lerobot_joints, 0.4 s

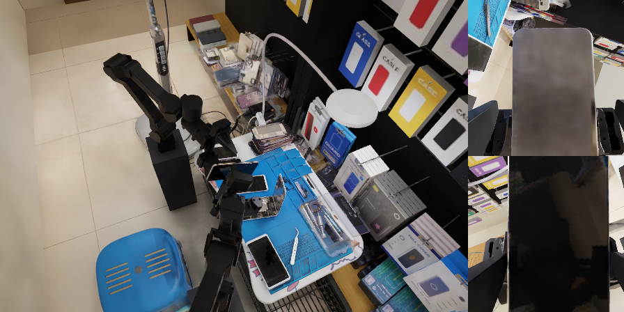R joints 53 42 19 15 -17 108, 141 -38 222, 34 93 -12, -36 2 -93, 71. L joints -56 51 23 18 11 -106, 157 14 217, 38 -91 -16, 35 -2 94, 86. Camera -18 -472 975, 21 54 -82, 94 -35 1
{"right_j1.pos": 53.2, "right_j2.pos": 41.8, "right_j3.pos": 19.2, "right_j4.pos": 15.4, "right_j5.pos": -16.7, "right_j6.pos": 108.0, "right_grip.pos": 83, "left_j1.pos": -56.5, "left_j2.pos": 51.0, "left_j3.pos": 23.2, "left_j4.pos": 18.2, "left_j5.pos": 10.7, "left_j6.pos": -106.3, "left_grip.pos": 100}

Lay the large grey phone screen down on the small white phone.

{"right_j1.pos": 53.2, "right_j2.pos": 41.8, "right_j3.pos": 19.2, "right_j4.pos": 15.4, "right_j5.pos": -16.7, "right_j6.pos": 108.0, "right_grip.pos": 70, "left_j1.pos": -58.2, "left_j2.pos": 59.9, "left_j3.pos": 25.7, "left_j4.pos": 24.8, "left_j5.pos": 9.2, "left_j6.pos": -106.6, "left_grip.pos": 100}
